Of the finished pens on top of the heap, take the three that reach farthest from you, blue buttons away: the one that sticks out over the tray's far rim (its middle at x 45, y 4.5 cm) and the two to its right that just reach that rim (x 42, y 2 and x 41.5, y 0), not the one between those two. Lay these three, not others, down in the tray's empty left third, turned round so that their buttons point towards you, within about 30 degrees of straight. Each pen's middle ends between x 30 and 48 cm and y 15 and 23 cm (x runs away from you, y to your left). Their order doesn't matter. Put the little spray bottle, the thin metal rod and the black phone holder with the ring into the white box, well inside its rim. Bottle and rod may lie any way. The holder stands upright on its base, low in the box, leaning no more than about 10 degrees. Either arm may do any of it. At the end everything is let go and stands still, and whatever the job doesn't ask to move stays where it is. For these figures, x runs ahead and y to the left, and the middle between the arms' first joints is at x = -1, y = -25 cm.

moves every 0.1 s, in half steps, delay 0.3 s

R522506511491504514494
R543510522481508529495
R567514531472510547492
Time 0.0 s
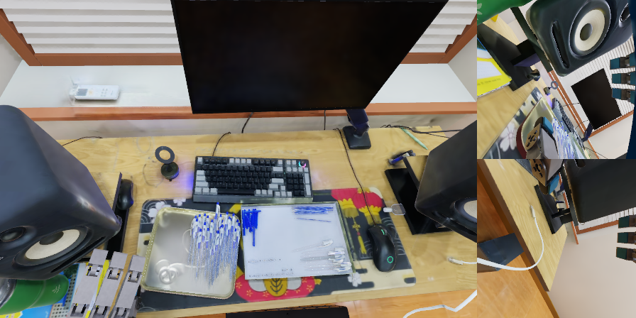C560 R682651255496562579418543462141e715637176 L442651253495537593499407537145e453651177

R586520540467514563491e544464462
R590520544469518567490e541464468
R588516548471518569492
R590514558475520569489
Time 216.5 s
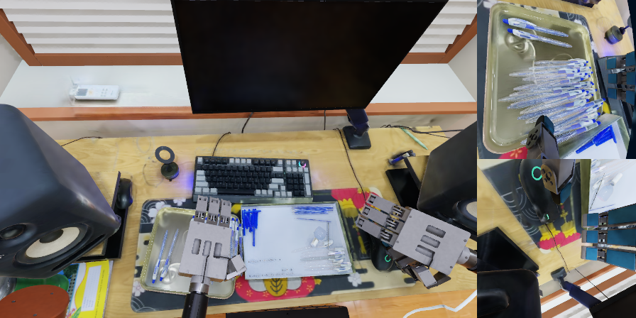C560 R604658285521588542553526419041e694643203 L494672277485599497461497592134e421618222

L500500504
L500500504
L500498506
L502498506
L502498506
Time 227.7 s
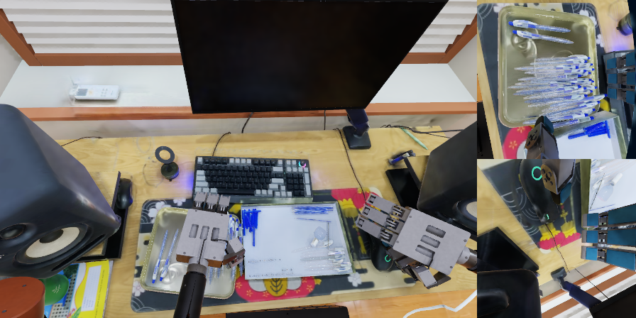C560 R604658285521588542553526419041e694643203 L495668278494598479459517590135e419612226

L500504500
L500504500
L500504500
hold
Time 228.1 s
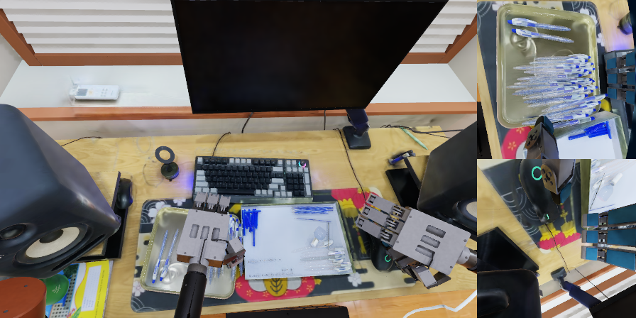C560 R604658285521588542553526419041e694643203 L496669278494598479459517590135e420613226

hold
hold
hold
L500504498502502500500
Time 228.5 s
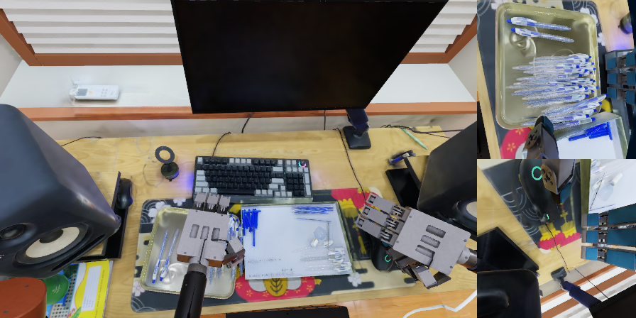C560 R604658285521588542553526419041e694643203 L496669278494598479459517590135e420613226

L498508498506502500500
L496508500506502500500
L496506500504504500500
L496504500
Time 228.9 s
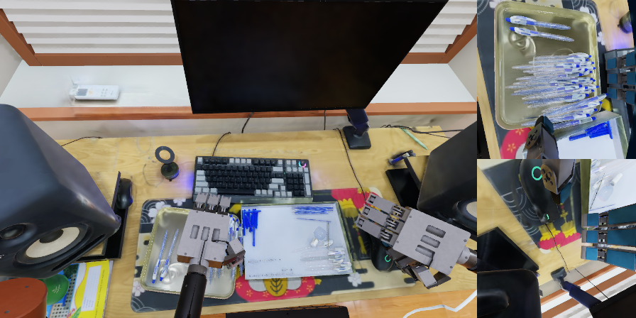C560 R604658285521588542553526419041e694643203 L496670278494598480460516590135e419613225

hold
hold
hold
hold
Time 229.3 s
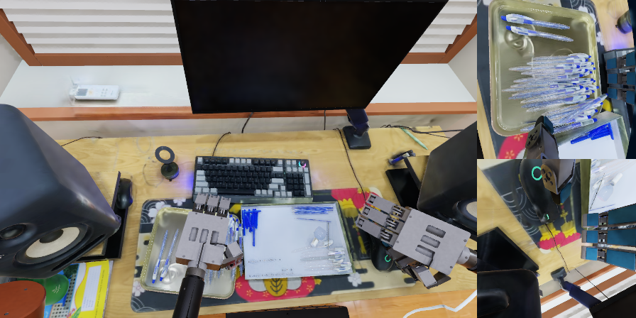C560 R604658285521588542553526419041e694643203 L495671278494598483461513591135e418614224

hold
L502500502
L504500506500498500500
L504498508
L502498508500498500500
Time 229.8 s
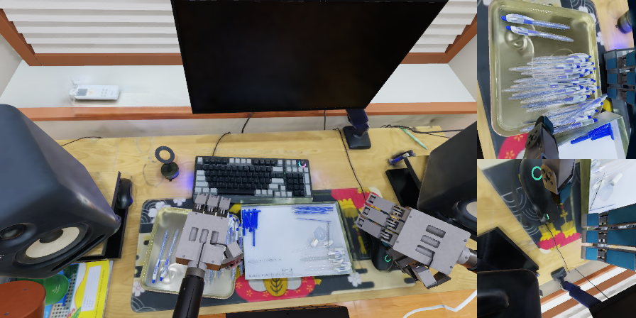C560 R604658285521588542553526419041e694643203 L495671278494598483461513591135e418614224

L502498508500496500496
L504500506
L504500504
Le502490508
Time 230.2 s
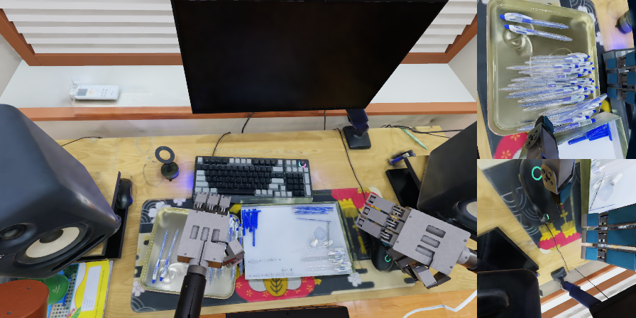C560 R604658285521588542553526419041e694643203 L495671279494598483460514591135e419614225

Le502490508
hold
hold
hold
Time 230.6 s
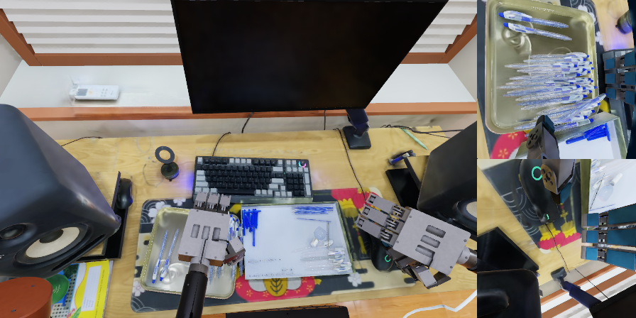C560 R604658285521588542553526419041e694643203 L496671280495598483459514590131e420614226

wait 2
L500500504
L500500506
L500500506
L502500504502500500500
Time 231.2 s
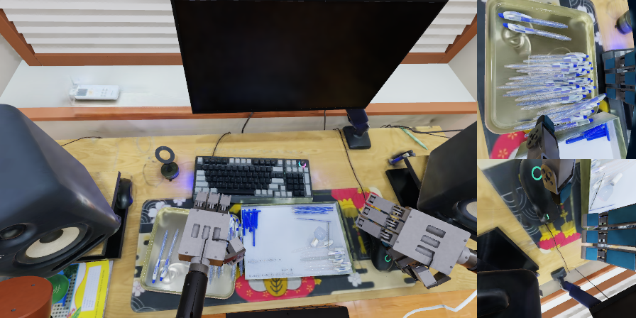C560 R604658285521588542553526419041e694643203 L496671281494598483459514590131e421613226

L502500504502500500495
L502500504500500500495
hold
L500498502
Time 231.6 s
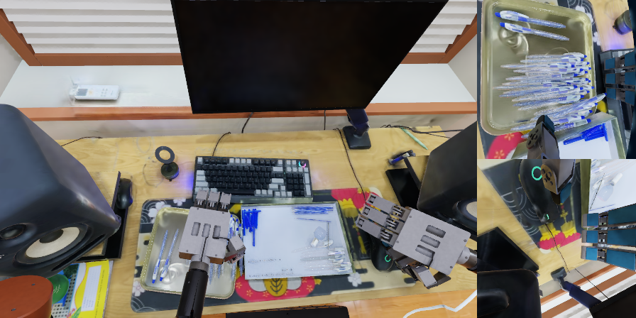C560 R604658285521588542553526419041e694643203 L496671282494598483459513590130e421613226

L500500502500500500488
L500500502502500500488
hold
hold
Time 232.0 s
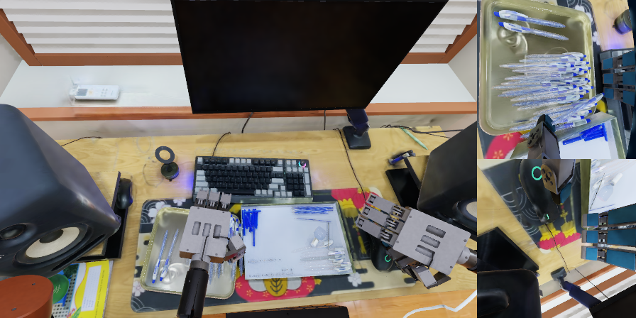C560 R604658285521588542553526419041e694643203 L496671282494598483459513590121e421613226

hold
hold
hold
hold
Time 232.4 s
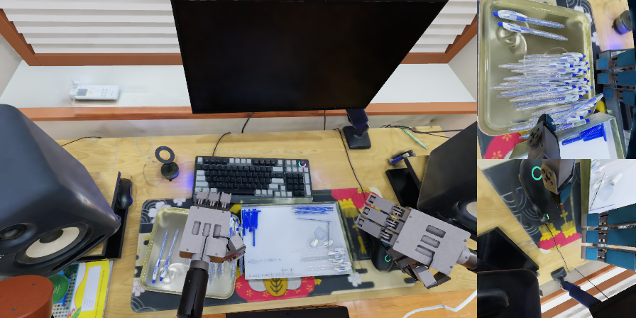C560 R604658285521588542553526419041e694643203 L496671282494599484459512590115e421613226

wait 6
L500492500
L500484500
L500462500
L500444498
L490448506498474502500
L481458513498448506500
L498464502492438498500
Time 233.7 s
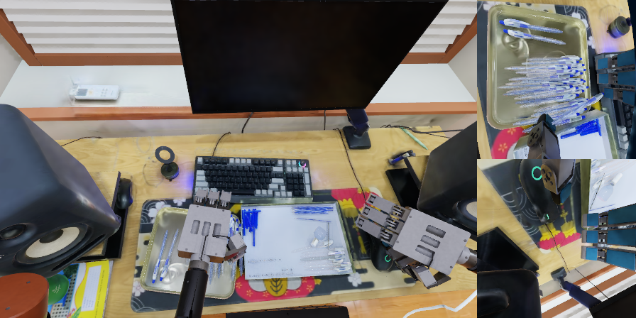C560 R604658285521588542553526419041e694643203 L496665282494599484459512590115e422612228

L498466496488428491500
L500466494483428483500e624538491
L506464496479432475500e613524489
L492474498473430477500
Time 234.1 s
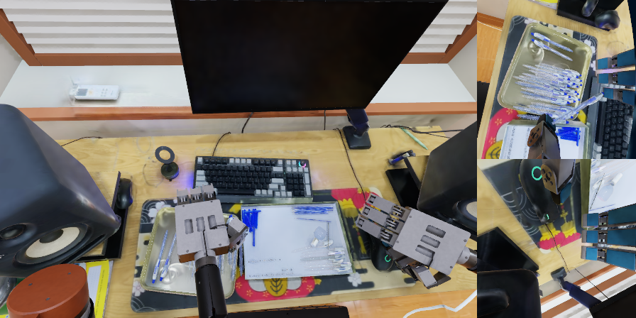C560 R604658285521588542553526419041e694643203 L492656283500598478426515566115e439615231

L484476499469432479500
L470472503467434485500
L458468506462434492500e569444525
L448458510466432496500e565428529
